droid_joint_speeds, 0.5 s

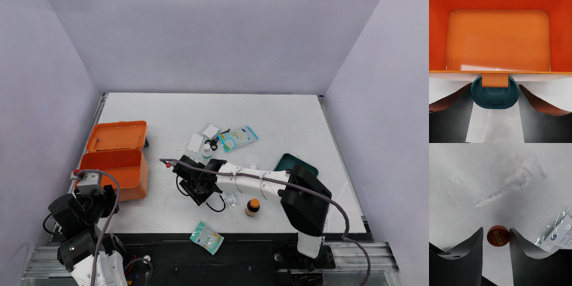R joints 62 109 79 -40 5 14, 200 43 50, 24 26 -94, 72 -69 0, 26. L joints 34 15 20 -40 25 15, 180 353 109, 86 8 -50, 10 -100 1, 49. Camera -96 9 839, 56 -2 -83, -2 -100 2

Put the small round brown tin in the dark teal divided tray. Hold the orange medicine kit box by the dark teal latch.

[-0.26, -0.32, -0.27, -0.03, -0.11, -0.28, 1.00, 0.00, 0.00, 0.00, 0.00, 0.00, 0.00, 0.94]
